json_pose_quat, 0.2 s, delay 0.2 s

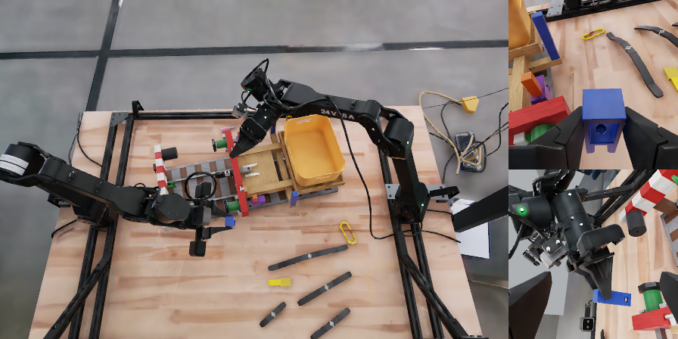R 99 49 232, -69 67 -27, 43 8 -90, 76. L -57 70 145, 2 -87 -48, -98 7 -16, 25. Camera -315 -10 1017, 43 1 -90, -1 -100 -1
{"right": {"position": [0.099, 0.049, 0.232], "rotation": [0.588, -0.666, -0.440, 0.132], "gripper": 0.076}, "left": {"position": [-0.057, 0.070, 0.145], "rotation": [0.320, 0.558, -0.656, 0.394], "gripper": 0.025}}

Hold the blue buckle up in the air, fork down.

{"right": {"position": [0.099, 0.050, 0.232], "rotation": [0.588, -0.666, -0.440, 0.133], "gripper": 0.077}, "left": {"position": [-0.110, 0.088, 0.109], "rotation": [0.397, 0.525, -0.688, 0.305], "gripper": 0.000}}
